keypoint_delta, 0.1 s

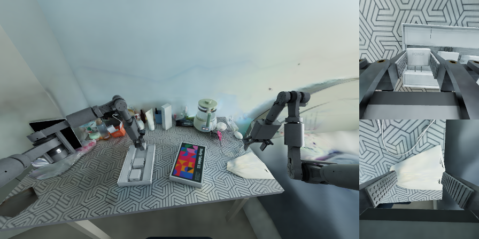R 411 533 456, 0 100 3, 100 0 0, 81. L -231 578 524, 18 98 2, 12 0 -99, 41. Base. Camera 650, 0 58 81, 100 0 0

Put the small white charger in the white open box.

R500500500500500500500500500 L482500495496500508504500488
